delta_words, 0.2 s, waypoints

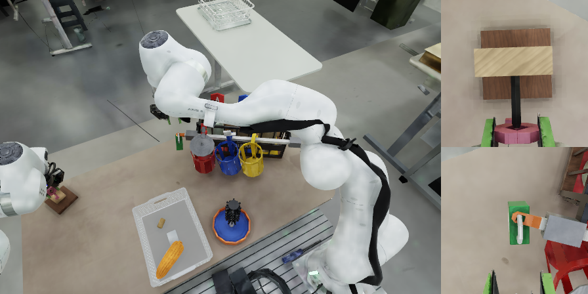R -166 645 600, -3 99 17, 98 0 19, 30. L -609 802 396, -28 95 17, 54 1 84, 32. Camera 943, 0 80 60, 100 0 0

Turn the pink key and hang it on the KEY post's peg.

R right 1 cw 1 L left 8 down 2 away 6 tipaway 0 close 32
